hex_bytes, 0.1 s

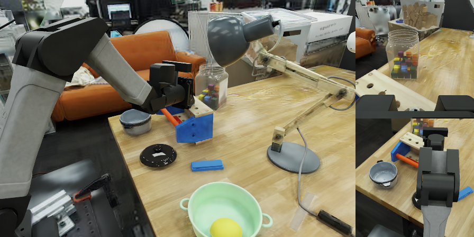R 30 318 694, 53 21 82, 84 1 -54, 15. Camera 449, -2 48 87, 100 5 0

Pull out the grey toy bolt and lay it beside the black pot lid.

86C7F97DF7FC7F2802FFF
